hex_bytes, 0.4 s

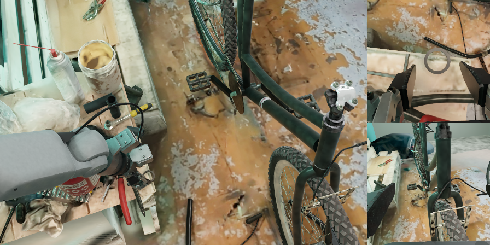R 351 819 187, -10 25 96, 99 -1 10, 100. L -109 1034 372, 30 94 16, 47 0 -88, 51. Camera 1063, 0 89 46, 100 0 0

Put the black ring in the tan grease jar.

8008008008008008000008027F988A8008008007F8
